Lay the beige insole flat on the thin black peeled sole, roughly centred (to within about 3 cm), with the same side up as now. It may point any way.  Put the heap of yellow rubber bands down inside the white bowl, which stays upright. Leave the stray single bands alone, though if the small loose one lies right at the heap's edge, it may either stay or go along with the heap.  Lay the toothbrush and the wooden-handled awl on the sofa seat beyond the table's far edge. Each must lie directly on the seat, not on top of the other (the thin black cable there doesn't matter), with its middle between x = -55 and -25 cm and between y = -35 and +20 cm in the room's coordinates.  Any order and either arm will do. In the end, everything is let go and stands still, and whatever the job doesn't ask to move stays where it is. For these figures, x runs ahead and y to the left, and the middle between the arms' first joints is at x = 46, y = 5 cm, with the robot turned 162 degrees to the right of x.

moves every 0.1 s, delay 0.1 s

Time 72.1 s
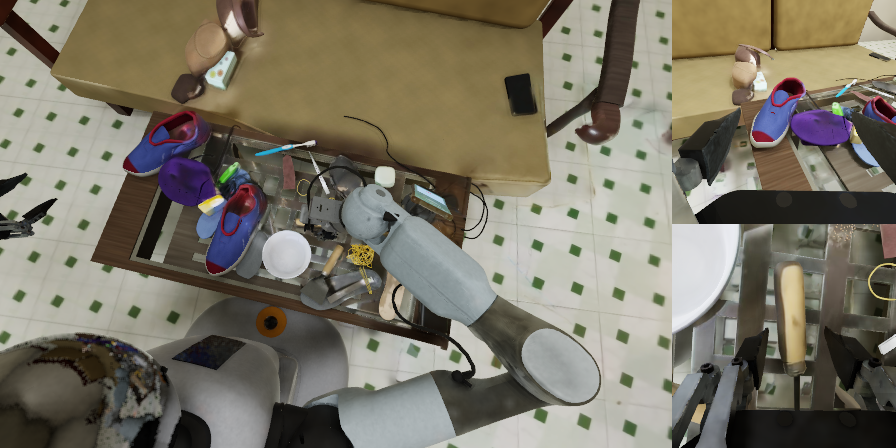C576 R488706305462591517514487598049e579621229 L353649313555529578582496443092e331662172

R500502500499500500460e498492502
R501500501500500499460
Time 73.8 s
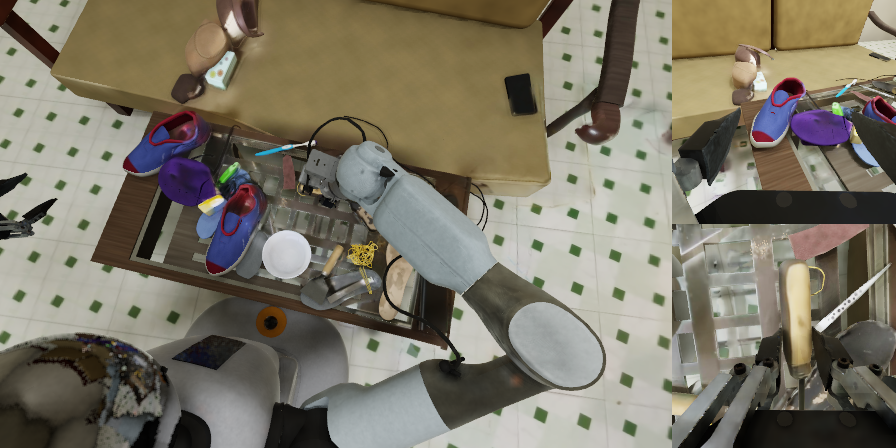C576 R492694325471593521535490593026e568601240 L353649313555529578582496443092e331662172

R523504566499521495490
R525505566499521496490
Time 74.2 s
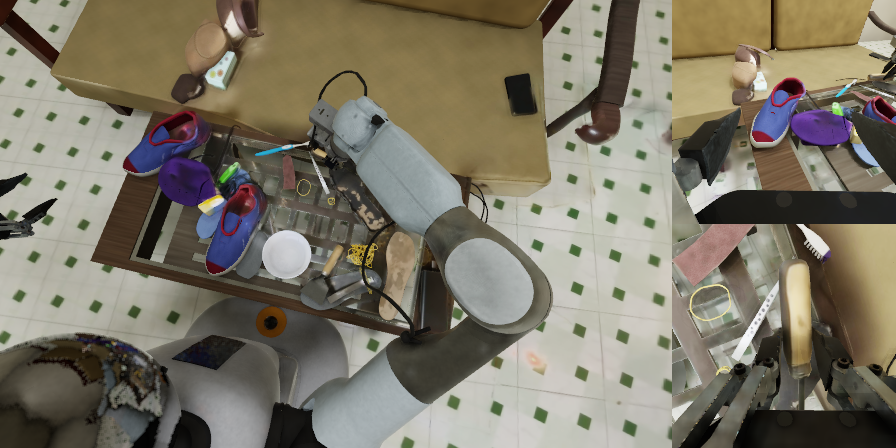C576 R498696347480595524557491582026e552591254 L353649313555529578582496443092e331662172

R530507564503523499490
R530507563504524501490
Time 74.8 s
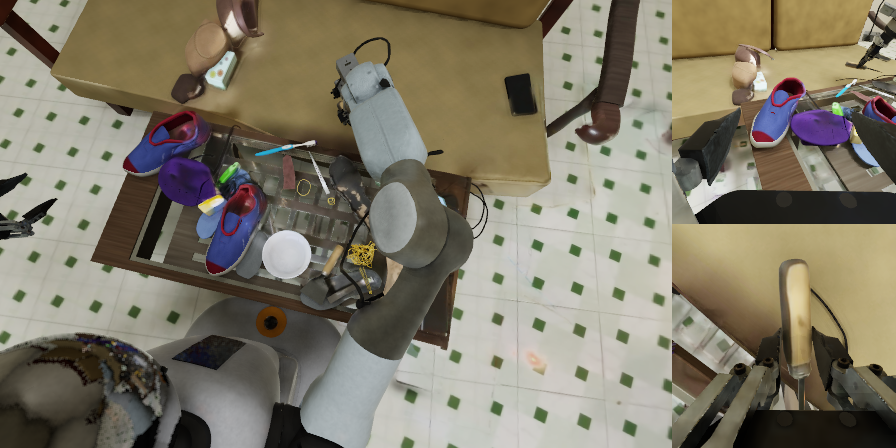C576 R514704386494592539590488542026e531600274 L353649313555529578582496443092e331662172

R507549521501508501490e485539519
R505542511501504500490
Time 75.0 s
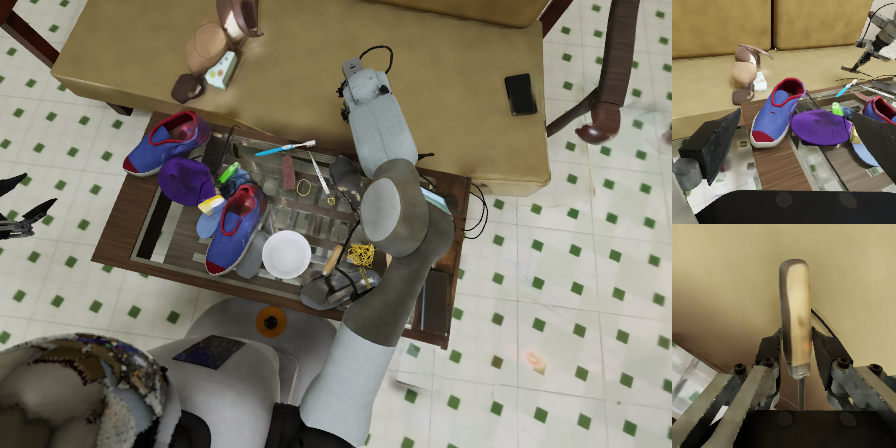C576 R516712391496591541593489535026e529607277 L353649313555529578582496443092e331662172

R504529505
R502523502
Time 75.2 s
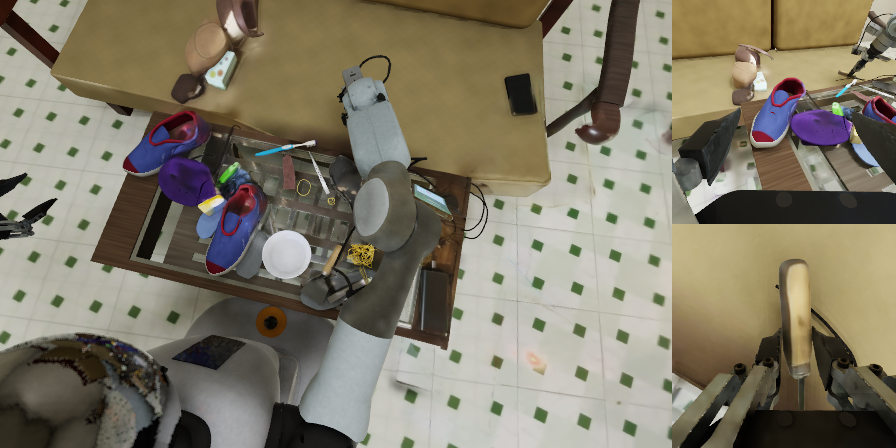C576 R517722393497591542594488532026e527615280 L353649313555529578582496443092e331662172

R499515501
R500509501
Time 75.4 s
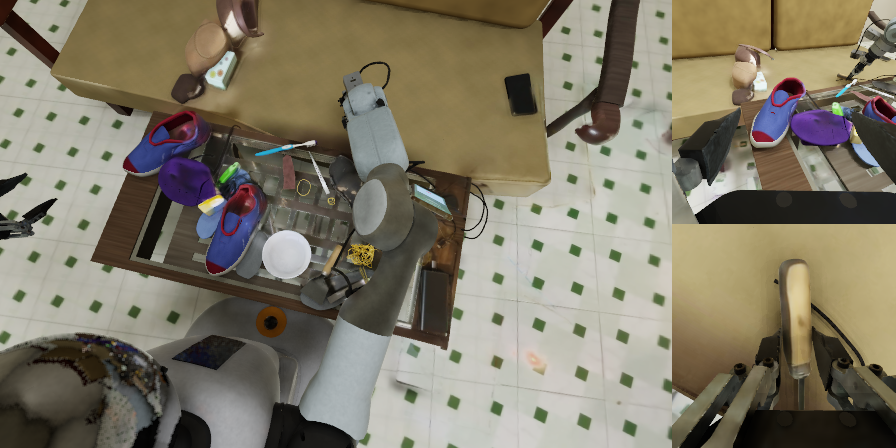C576 R517726393497591542594488532026e527617281 L353649313555529578582496443092e331662172

R500504501500499500521
R500501501500499500521
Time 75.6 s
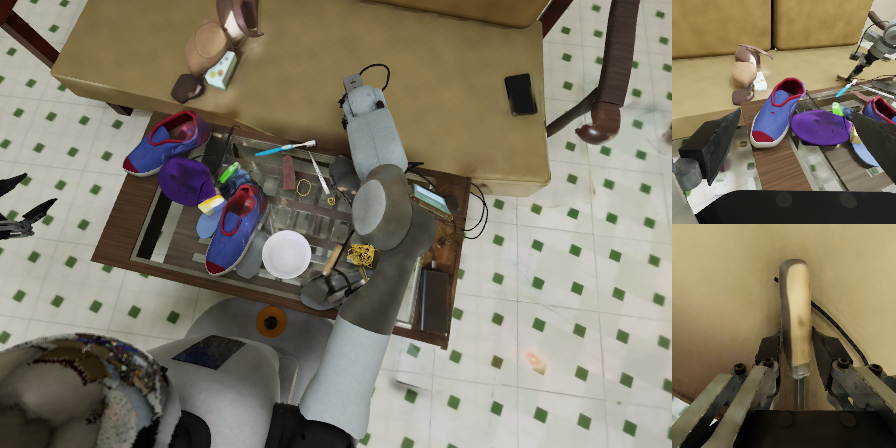C576 R517727393497591542594488532026e526618281 L353649313555529578582496443092e331662172

R500501500500500500518
R500501500500500500507
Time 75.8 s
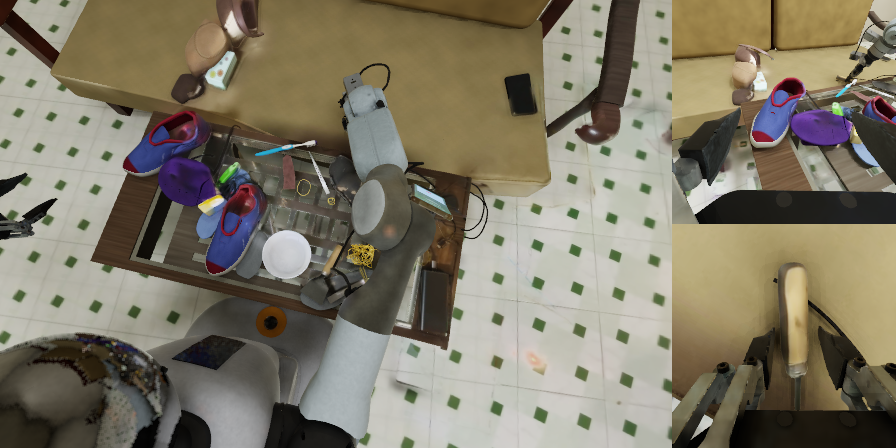C576 R517727394497591542594488532038e526619281 L353649313555529578582496443092e331662172

hold
hold
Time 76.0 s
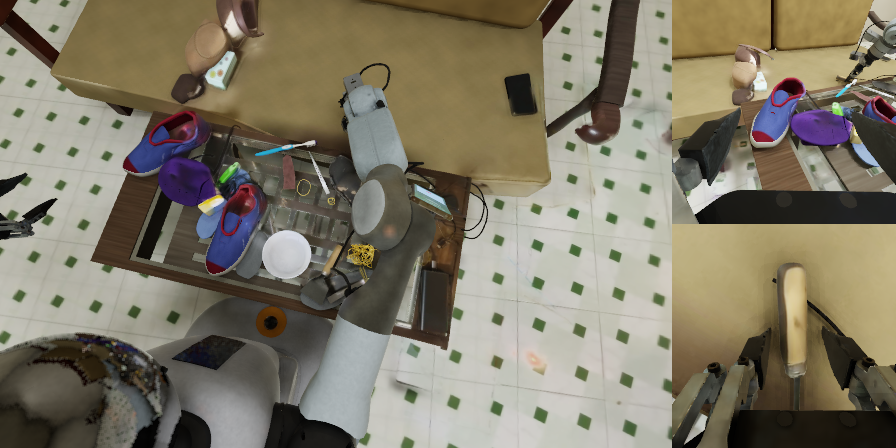C576 R517727394497591542594488532045e526618281 L353649313555529578582496443092e331662172

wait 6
R499487499
R499475498
R495452495500497500500
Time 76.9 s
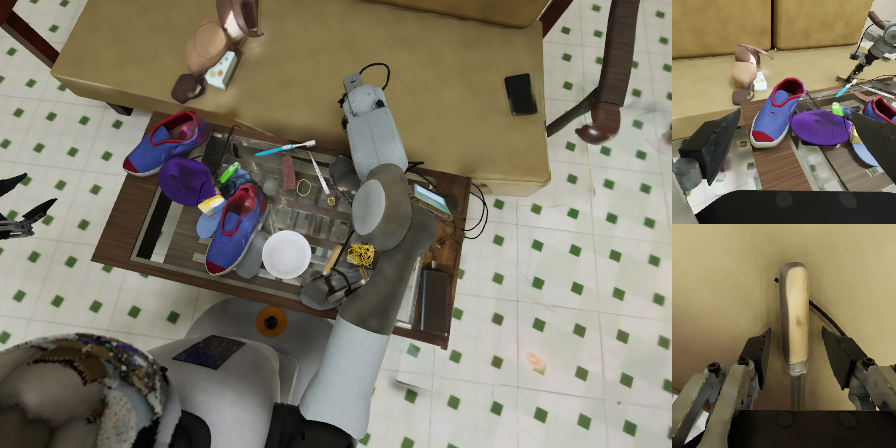C576 R517725393497591542594488533045e527617281 L353649313555529578582496443092e331662172

R490438490501494500500
R473446481502485501500
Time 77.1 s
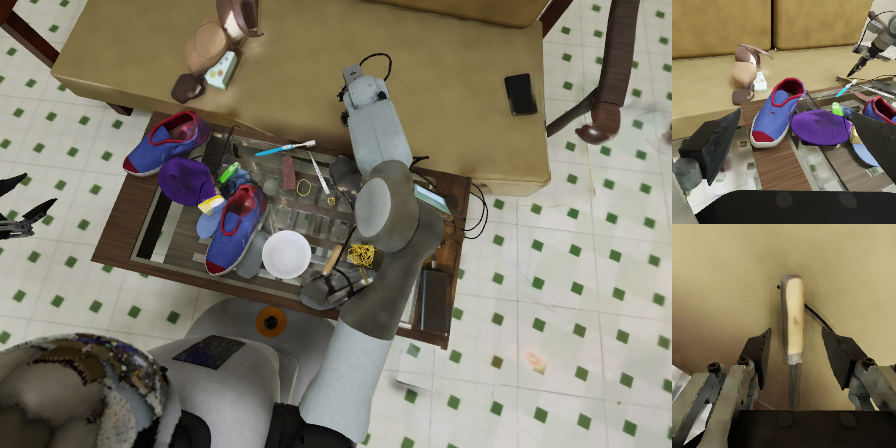C576 R516715392496591542593488535045e528610279 L353649313555529578582496443092e331662172

R459464472502477502500
R451484464501474503500
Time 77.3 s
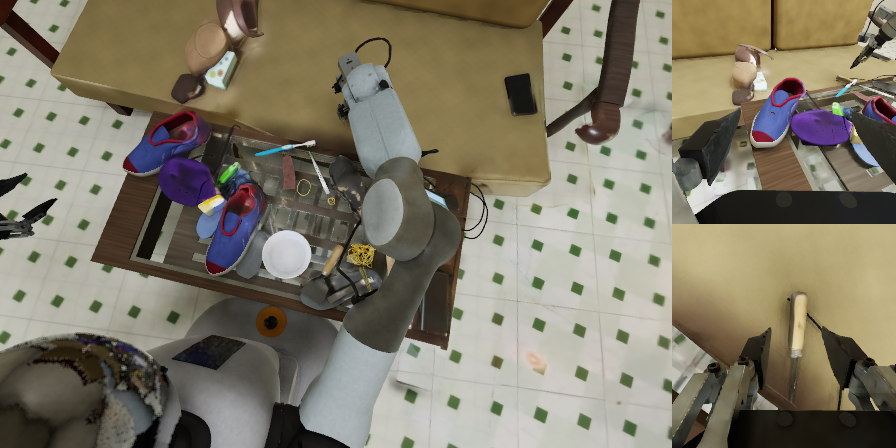C576 R510704389490589544588488546045e530600275 L353649313555529578582496443092e331662172

R452490464502474503500
R454491466502474503496
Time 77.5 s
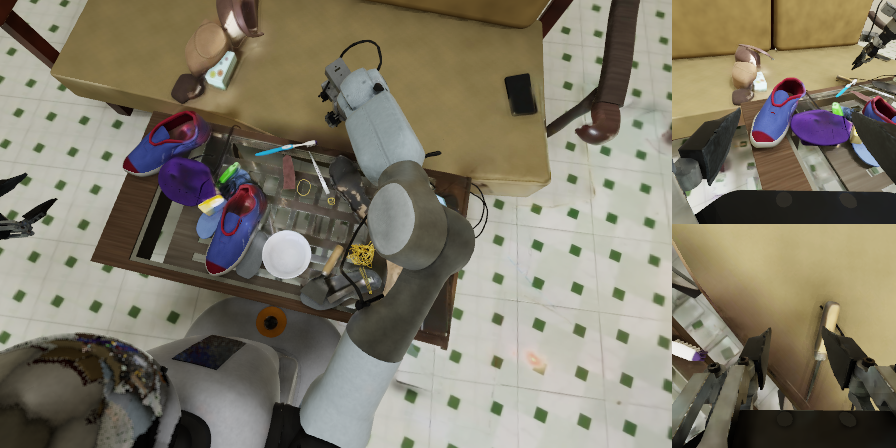C576 R500701383480588542578488562045e531595271 L353649313555529578582496443092e331662172

R455491468502474504500
R460491472502474504495
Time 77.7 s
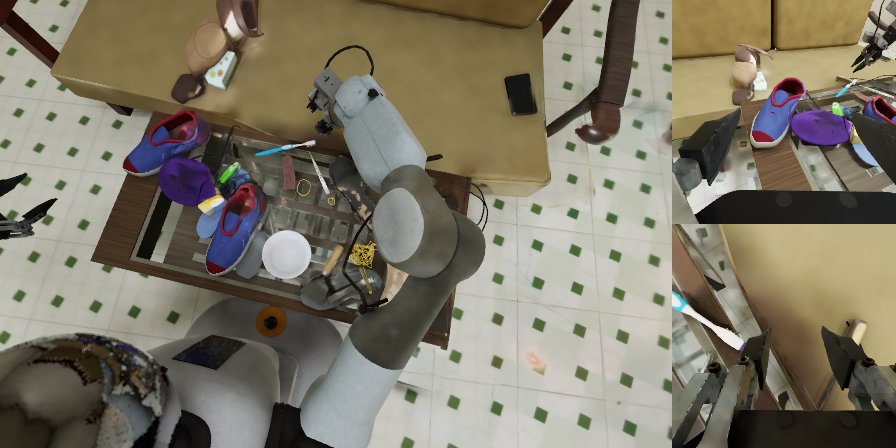C576 R491699377470587539565489575043e533592269 L353649313555529578582496443092e331662172

R464492475502474504500e511504497
R468491480502474504500e511511500
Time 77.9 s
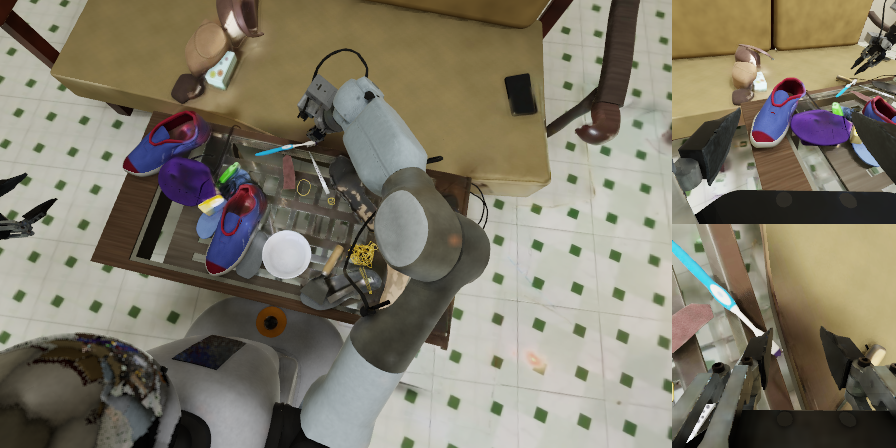C576 R483697371461586533549489586041e534591268 L353649313555529578582496443092e331662172

R470491483502475506500
R476492489503475506495
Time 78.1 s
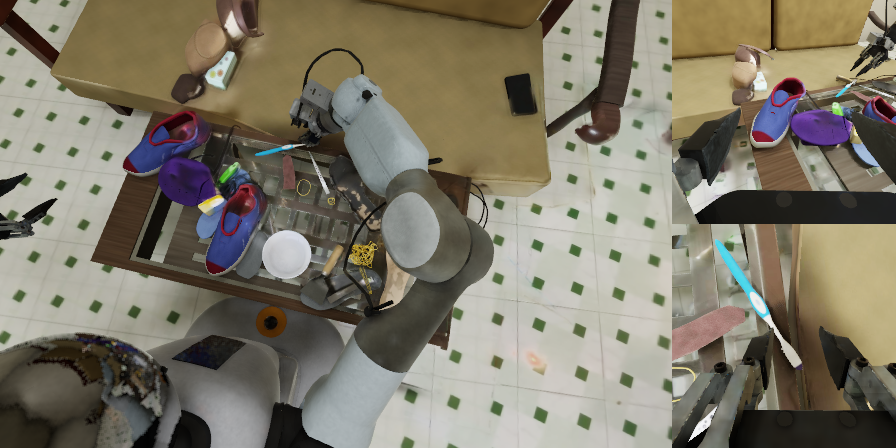C576 R476696366452584526532489594040e535593268 L353649313555529578582496443092e331662172

R481492492503475506500
R487494497502480505495
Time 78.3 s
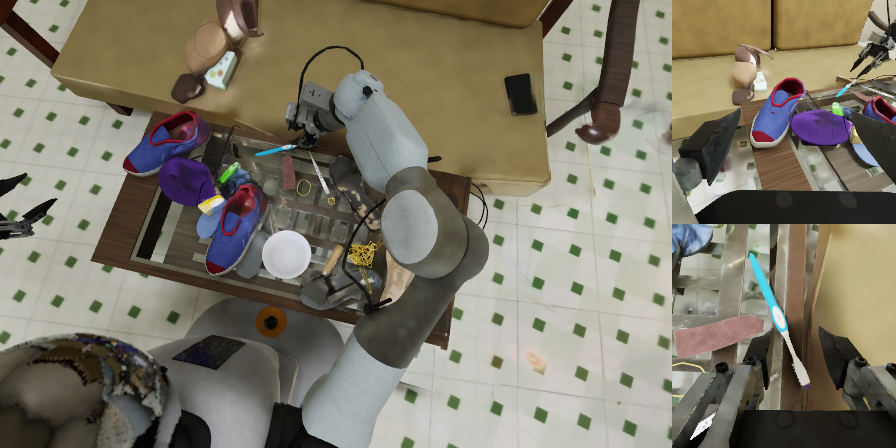C576 R471694363444581517514488598038e535596270 L353649313555529578582496443092e331662172

R492495501502484504500e499525511
R495496502502490503500e502521508
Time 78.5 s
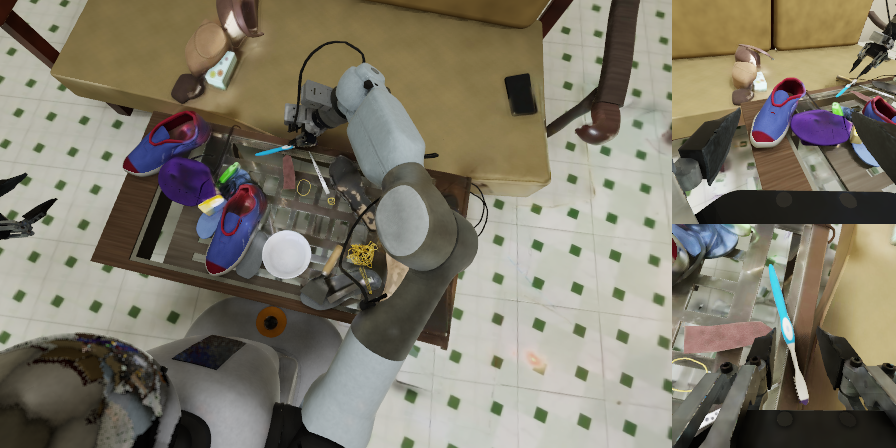C576 R469693362440580510499488599035e534600273 L353649313555529578582496443092e331662172

R495496503501494503500
R499498502
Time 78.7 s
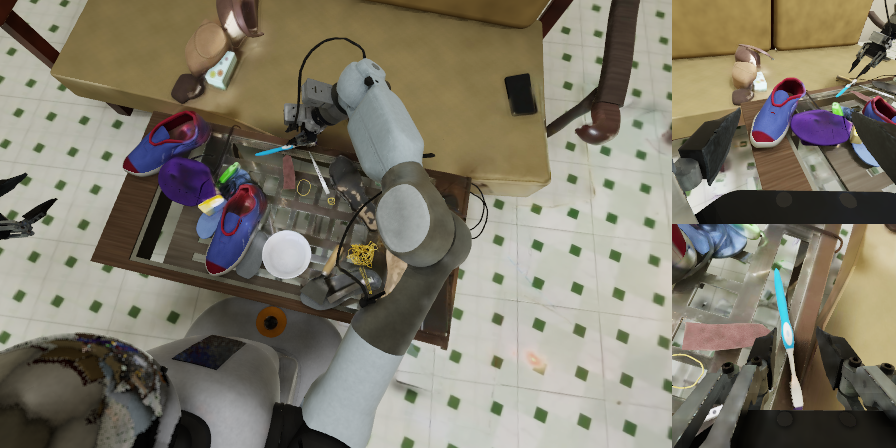C576 R468693362438578506493487599035e534604274 L353649313555529578582496443092e331662172

R500498503
hold
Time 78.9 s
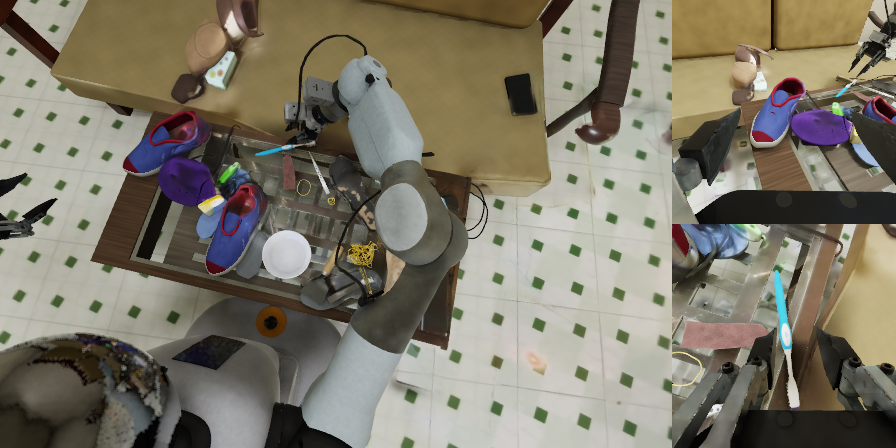C576 R468693362437578505492487599035e534605275 L353649313555529578582496443092e331662172

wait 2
R498505500
R497511500500501499500
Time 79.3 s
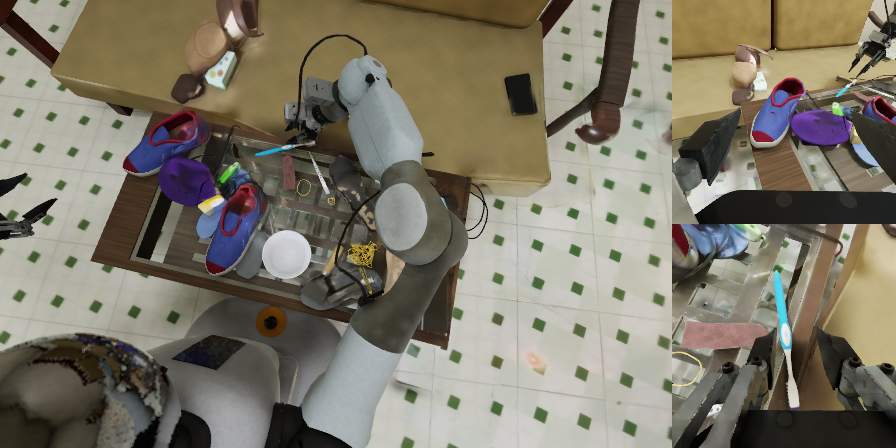C576 R468693363437578505492486599035e534605275 L353649313555529578582496443092e331662172

R495525500500502498500
R492536498500502497500
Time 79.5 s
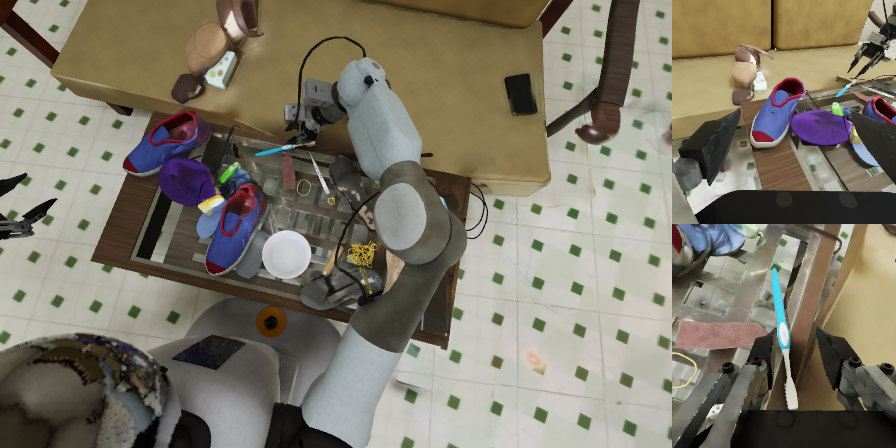C576 R467695363438578507493485599035e533606275 L353649313555529578582496443092e331662172

R493532496499501497500e502516504
R495520496e505514502
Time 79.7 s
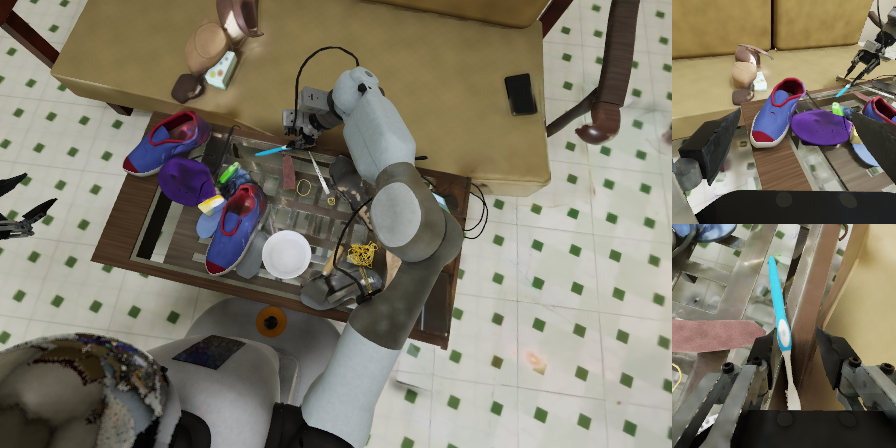C576 R466702363440580508493486599035e533608276 L353649313555529578582496443092e331662172

R496507499
R499505500
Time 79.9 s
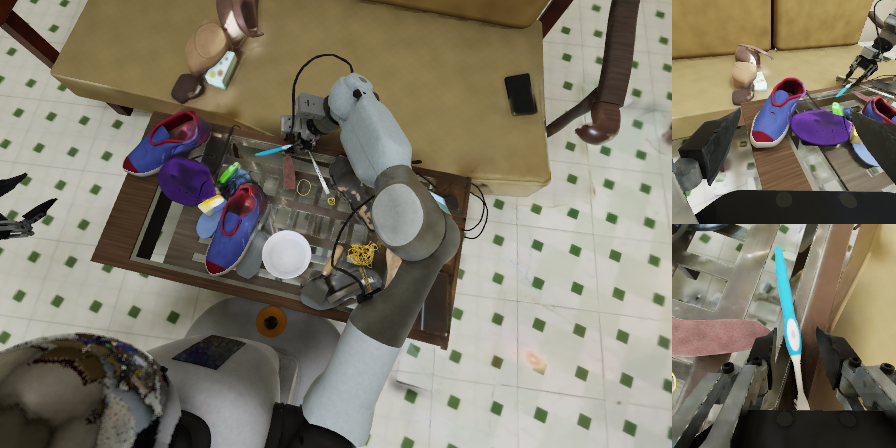C576 R465705362441580507493486599035e533611277 L353649313555529578582496443092e331662172

R500503500500501500466
R500502500500501500466
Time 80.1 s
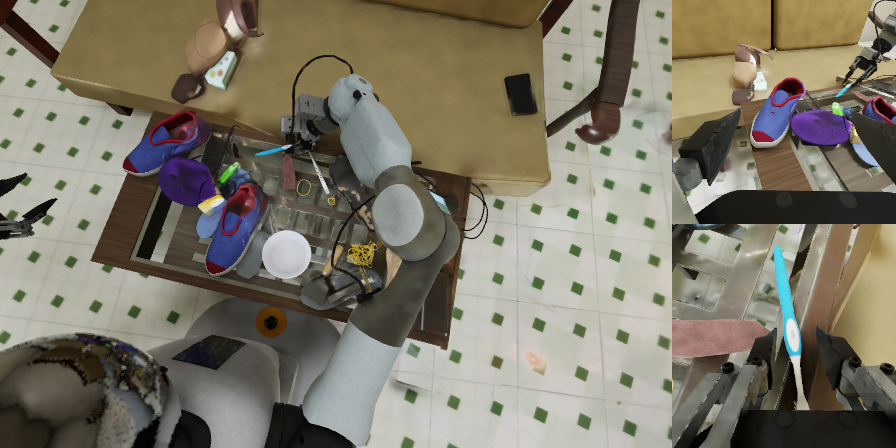C576 R465706363440580507493486599030e534611277 L353649313555529578582496443092e331662172

R500501500500501499475
R500501500500500499486
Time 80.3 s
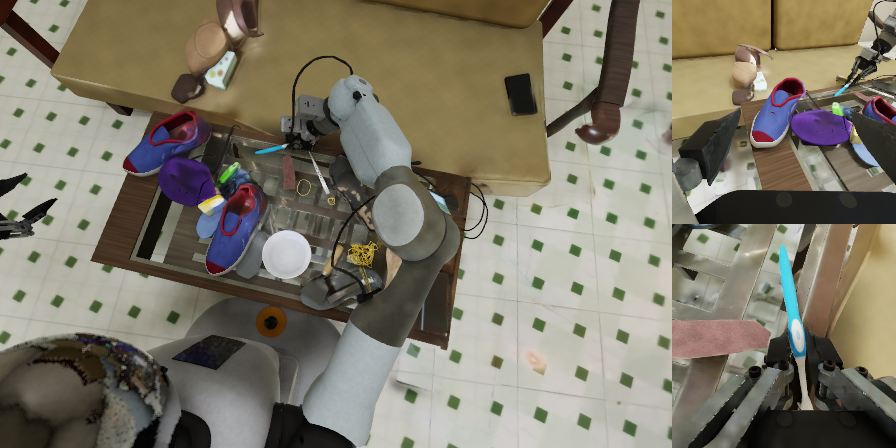C576 R465706363440580508494486599014e534611277 L353649313555529578582496443092e331662172

R500501499500500500486
R500501499500500500486
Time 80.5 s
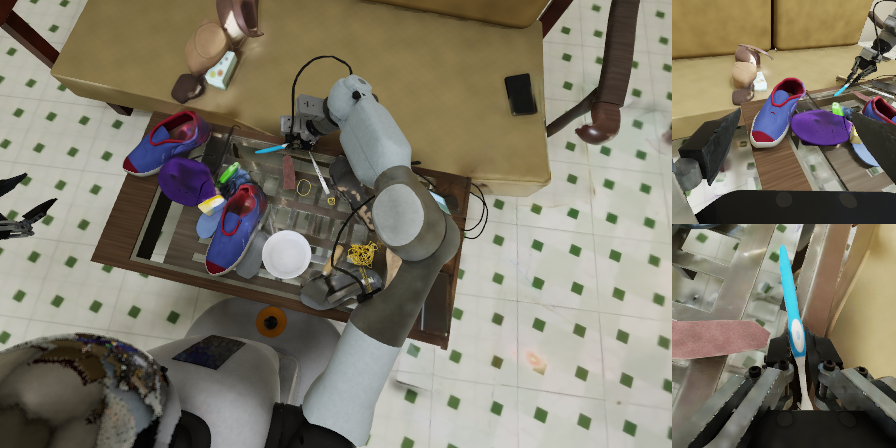C576 R465706363441580508494486599014e534611277 L353649313555529578582496443092e331662172

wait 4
R502489499
R503478499
R508472515501508501490
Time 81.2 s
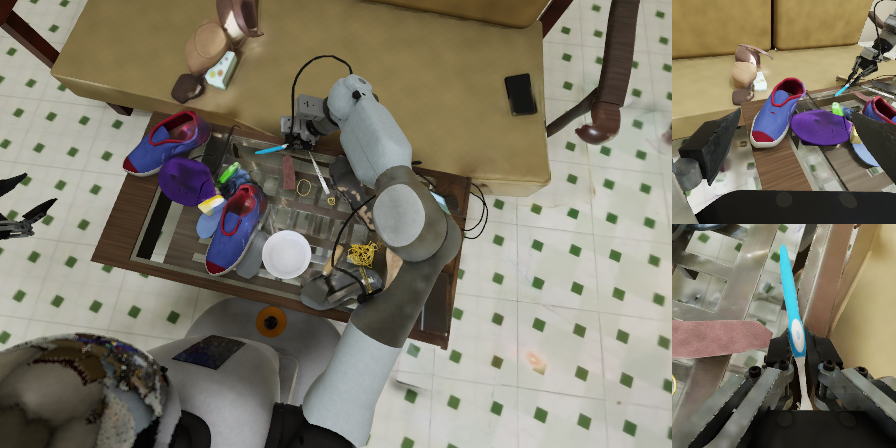C576 R465704362441580507494486599014e534610276 L353649313555529578582496443092e331662172

R511474529501516502490
R514489538501521502490e508508498
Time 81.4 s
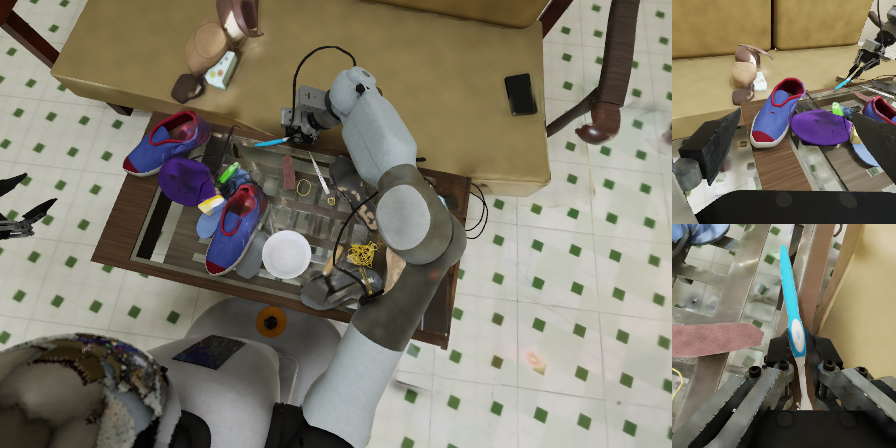C576 R466700364441580510498486599014e535608275 L353649313555529578582496443092e331662172

R514501543501523503490e507517502
R514509541501524503490
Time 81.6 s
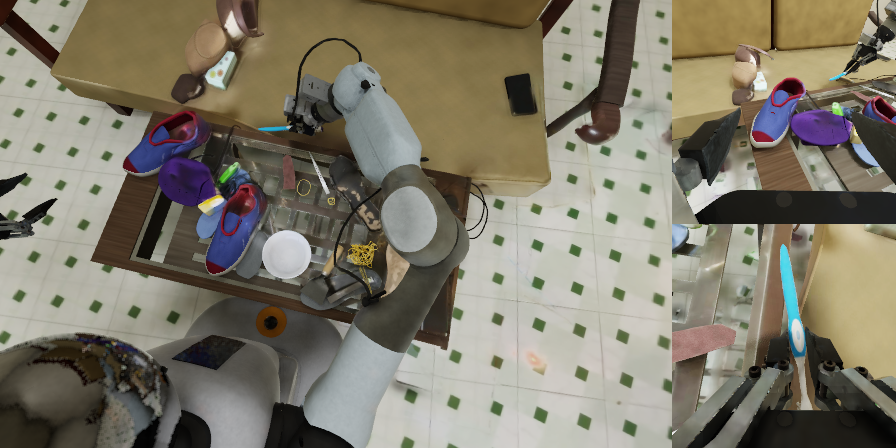C576 R469697372443580520513485598014e536608275 L353649313555529578582496443092e331662172

R515512540500524502490
R516514537500523501490
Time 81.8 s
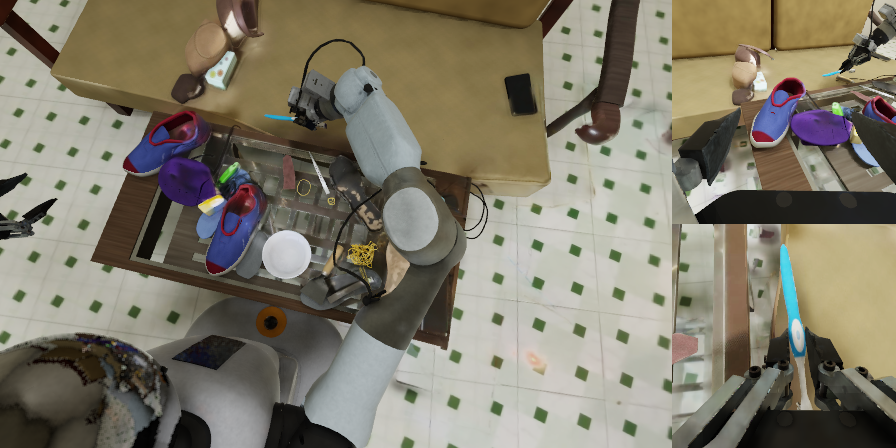C576 R472699380445578530530485594014e537612275 L353649313555529578582496443092e331662172

R516517535500523500490
R517522531499524500490e496523506
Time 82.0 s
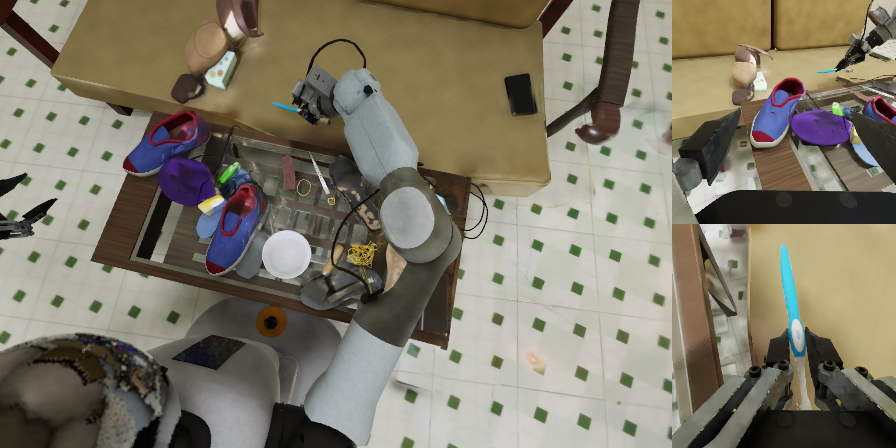C576 R476701389451578539545485588014e536614276 L353649313555529578582496443092e331662172

R517524529499524499490e493525508
R517527527498523500490
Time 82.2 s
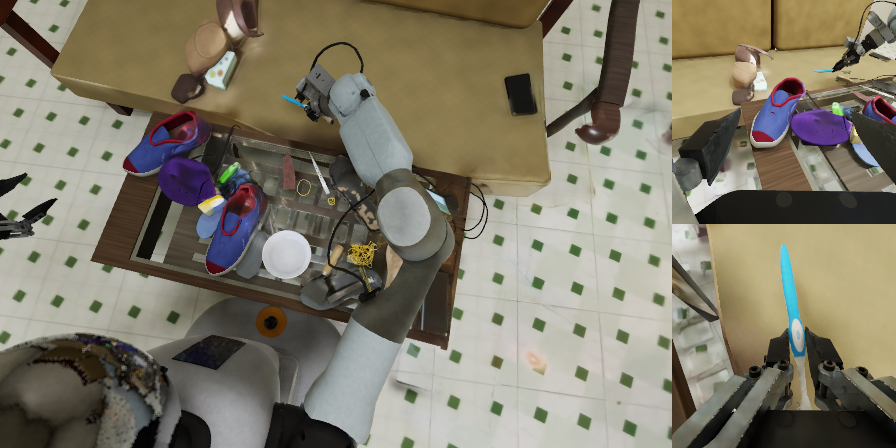C576 R480706395459578547560484579014e535618278 L353649313555529578582496443092e331662172

R517528527498523500490
R514530521498517500490
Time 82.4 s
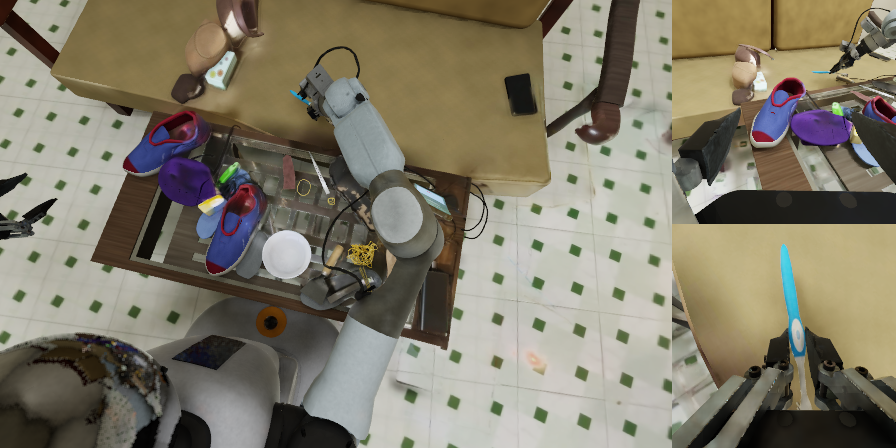C576 R484713402470579553575485565014e532625280 L353649313555529578582496443092e331662172

R507533514499510500490
R503528509499505500490
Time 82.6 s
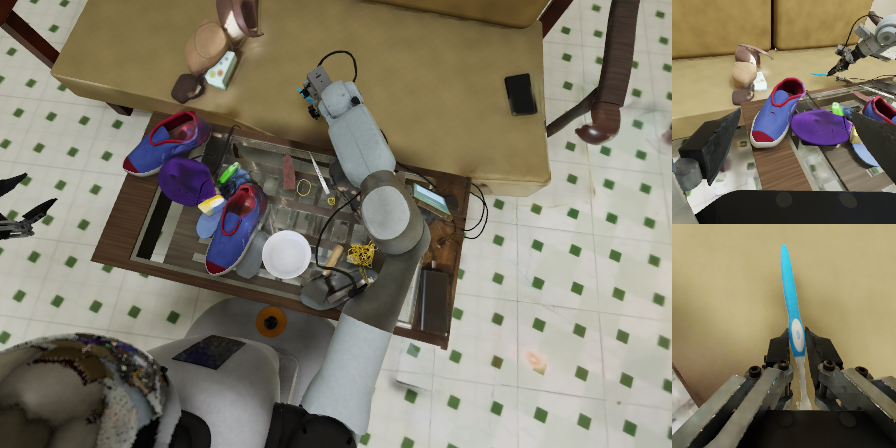C576 R486719406476580555581486557014e528630282 L353649313555529578582496443092e331662172

R501522505
R501512504
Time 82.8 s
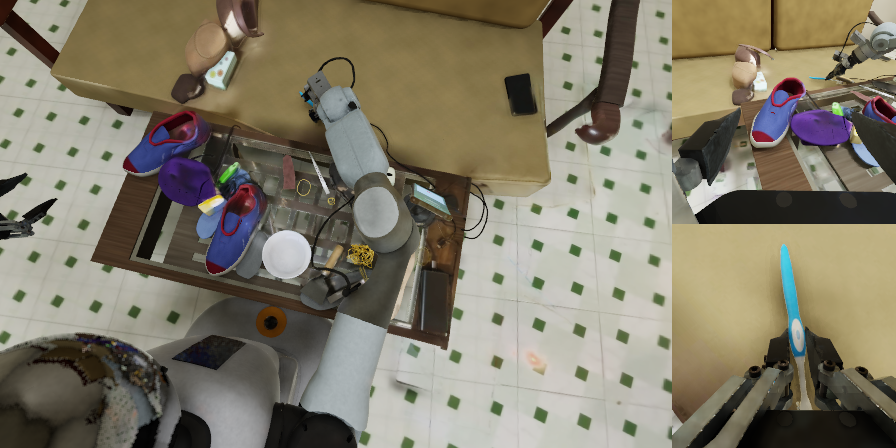C576 R486725407477581554582486555014e525634283 L353649313555529578582496443092e331662172

R502507503
R501504502501500500521
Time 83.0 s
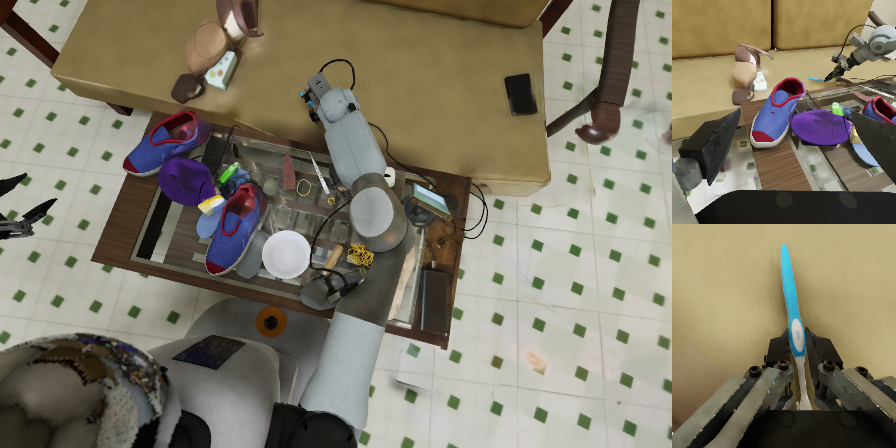C576 R487727407477581555583486555014e524635283 L353649313555529578582496443092e331662172

R500501501501500500521
R500500500500500500518
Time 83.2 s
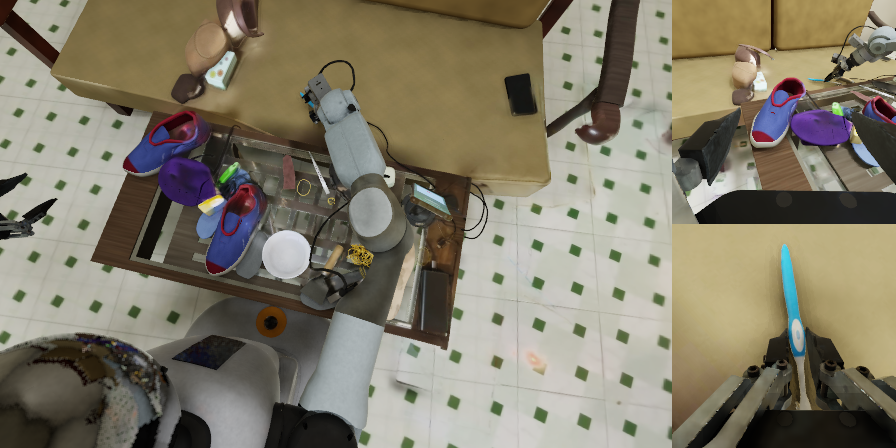C576 R486727408477580555583486555015e524636283 L353649313555529578582496443092e331662172

R500500500500500500507
hold
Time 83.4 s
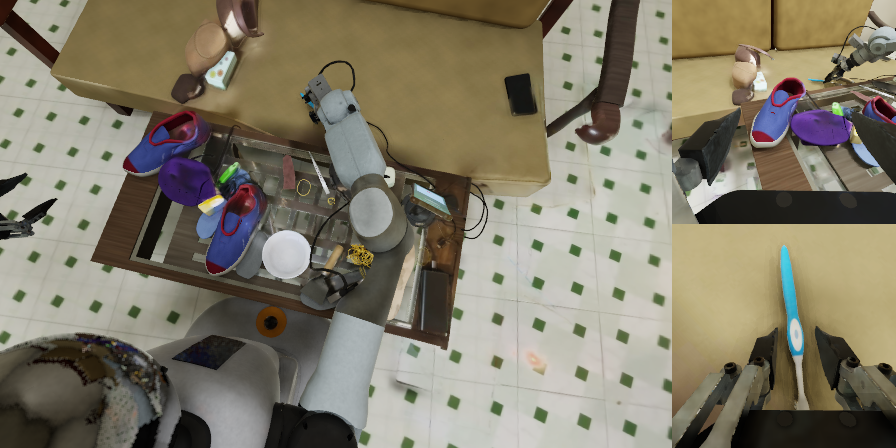C576 R487728408477580555583486555033e524636283 L353649313555529578582496443092e331662172

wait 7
R500487499
R500475498
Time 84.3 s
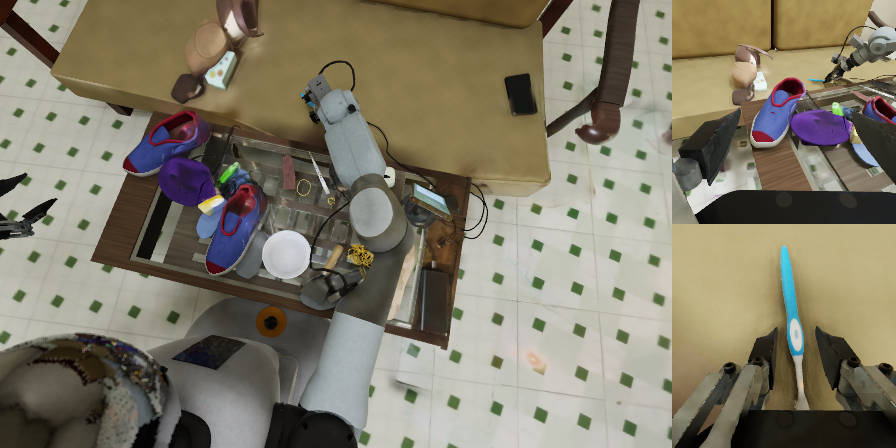C576 R487727407477580555582486555033e524635283 L353649313555529578582496443092e331662172

R503454489498498499500
R504443480496496499500
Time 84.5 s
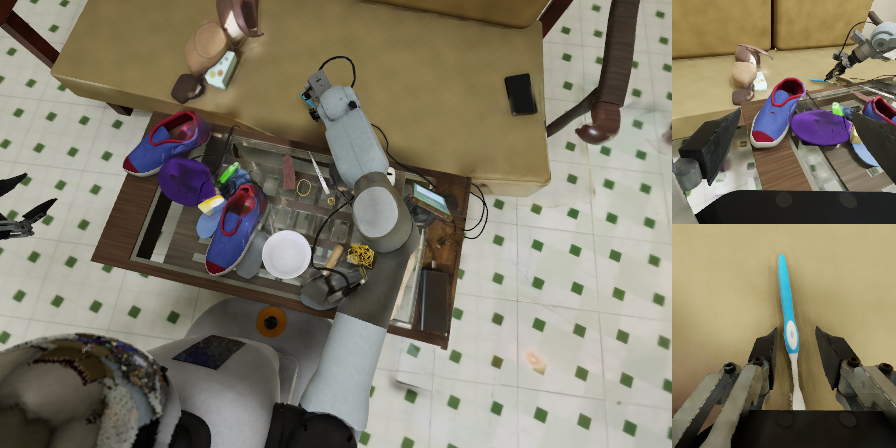C576 R487722406478581555582485555033e527631282 L353649313555529578582496443092e331662172

R508450461493491496505
R511468444490488494505
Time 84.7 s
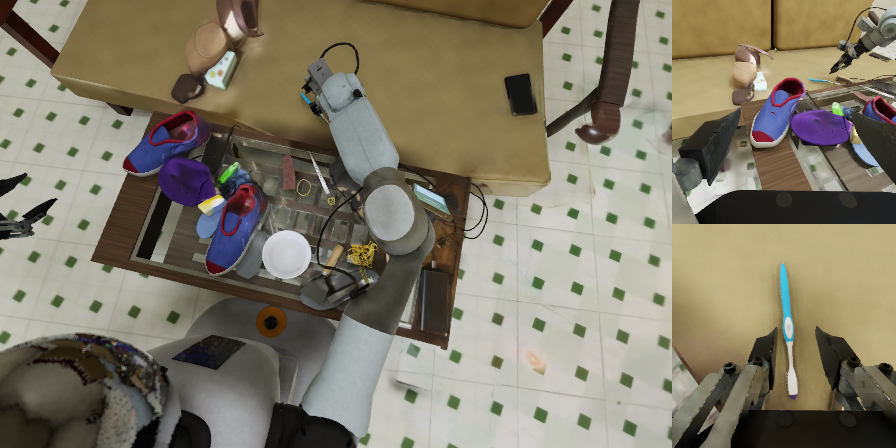C576 R489713404477582552581486557033e530625281 L353649313555529578582496443092e331662172

R513482434488486492509
R513484433488486492506e510446477
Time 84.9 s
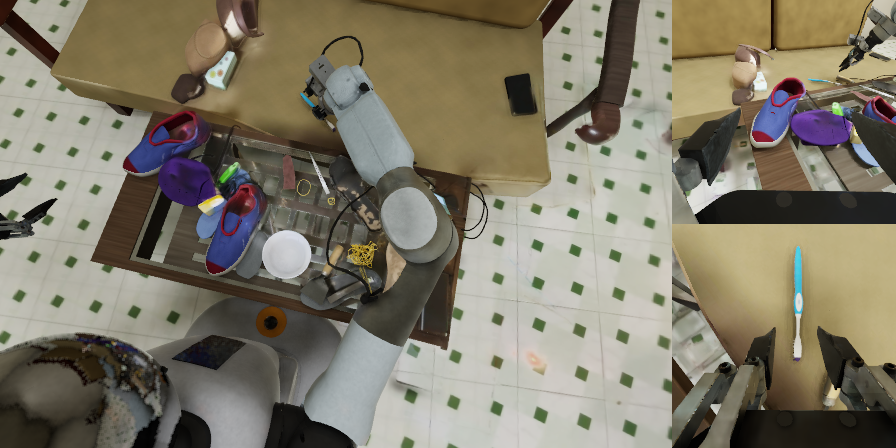C576 R491705393477586545576487564037e536615277 L353649313555529578582496443092e331662172

R513485433489487491508e503444476
R517486433490487490506
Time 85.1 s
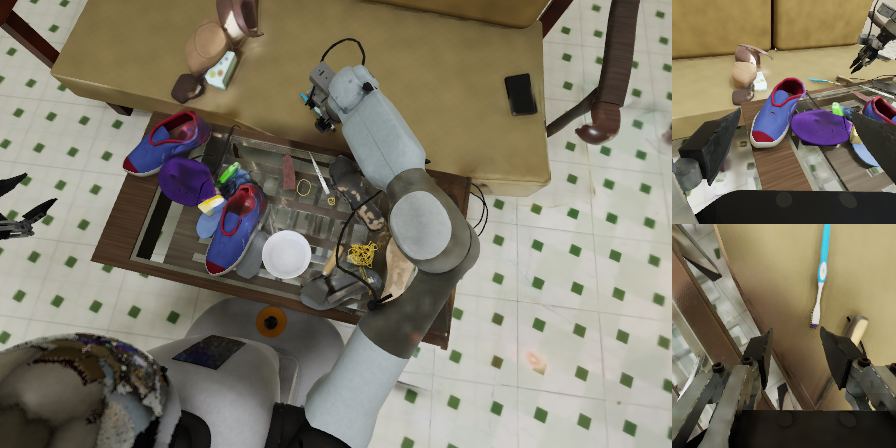C576 R494702380477591535568489572041e539605272 L353649313555529578582496443092e331662172

R517490431489487490508
R515492431490488491505e497457473
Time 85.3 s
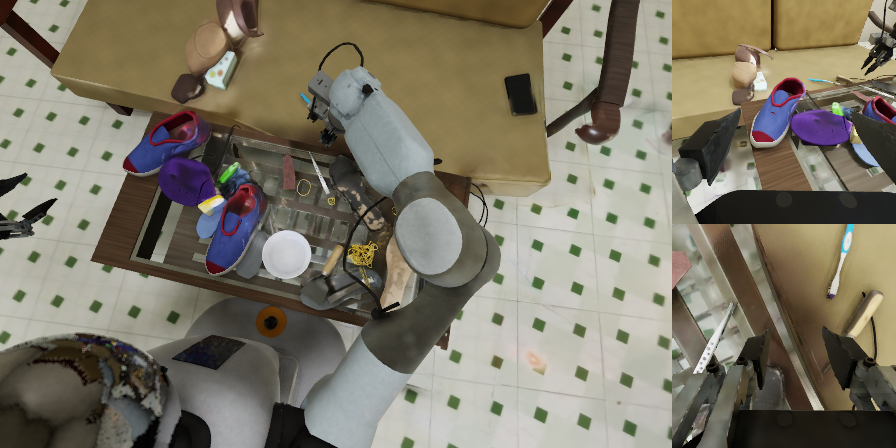C576 R498698364483595525558490581046e540593266 L353649313555529578582496443092e331662172

R514493431491489491507e492456472
R516494430491489489505
